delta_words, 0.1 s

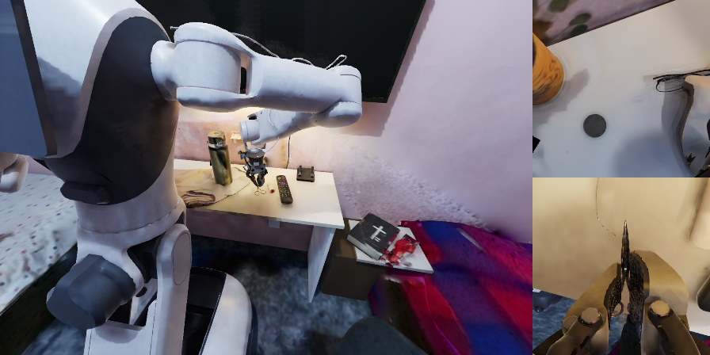R -39 482 641, 1 100 0, 96 -1 29, 5. L -736 314 844, 41 59 69, 86 -1 -51, 121. Camera 545, 0 57 82, 100 0 0

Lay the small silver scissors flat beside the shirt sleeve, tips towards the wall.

R left 23 down 8 near 15 cw 19 tipleft 1 close 5
